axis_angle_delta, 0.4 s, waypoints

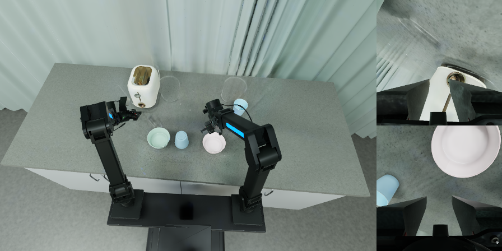R 369 -133 142, 38 -5 -92, -40 89 -22, 40. L 464 297 80, 63 -51 -59, 26 85 -46, 30. Camera -155 -8 1072, 49 2 -87, 5 -100 0

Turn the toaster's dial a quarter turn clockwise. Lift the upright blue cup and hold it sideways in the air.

right position: 11.2 -8.4 0.6; rotation: 0.04 0.99 -0.16 6.7; gripper: 4.0
left position: 3.2 1.1 -2.2; rotation: -0.71 -0.71 0.02 15.8; gripper: 2.9
